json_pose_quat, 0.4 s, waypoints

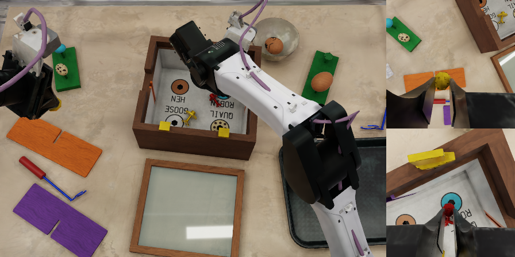R 461 -69 65, 55 -33 -77, -54 -84 -2, 13. L 349 276 211, 56 -40 -72, -58 -82 0, 22. Camera 0 2 855, 40 0 -92, -1 -100 0
{"right": {"position": [0.461, -0.069, 0.065], "rotation": [0.085, 0.903, -0.266, 0.327], "gripper": 0.013}, "left": {"position": [0.349, 0.276, 0.211], "rotation": [0.112, 0.884, -0.283, 0.355], "gripper": 0.022}}

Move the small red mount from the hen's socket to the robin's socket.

{"right": {"position": [0.465, -0.078, 0.061], "rotation": [0.103, 0.894, -0.275, 0.339], "gripper": 0.000}, "left": {"position": [0.350, 0.276, 0.211], "rotation": [0.112, 0.885, -0.282, 0.354], "gripper": 0.011}}
